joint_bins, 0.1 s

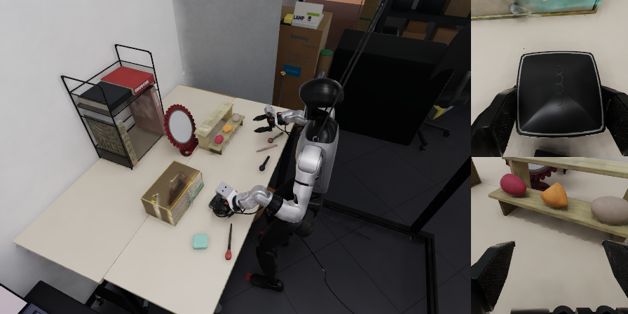R joints 5 -29 -16 -30 26 35 25, 303 -196 91, 89 35 -30, 37 -93 2, 82. L joints -6 34 22 -23 -16 69 -29, 291 269 32, 73 -13 -67, -16 -99 2, 69. Camera -14 859 974, 26 -65 -71, -93 -37 0

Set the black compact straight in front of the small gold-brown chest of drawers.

128 128 128 128 128 128 128 255 126 128 128 135 129 125 128 155
